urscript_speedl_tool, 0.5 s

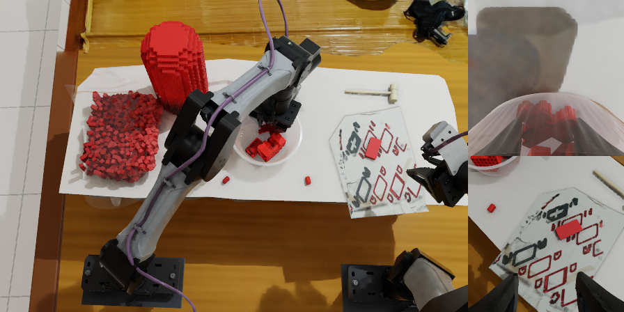R 346 759 245, -45 77 46, 72 1 69, 42. L 74 915 394, -9 99 -15, 90 1 -44, 38. Camera 933, -1 94 33, 100 1 0

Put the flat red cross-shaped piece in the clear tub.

speedl(in_tool([0.000, 0.000, 0.000, 0.00, 0.00, 0.00]), a=5) # right
rq_move(137) # right
speedl(in_tool([0.004, 0.014, 0.003, -0.01, 0.14, 0.00]), a=5) # left
rq_move(255) # left
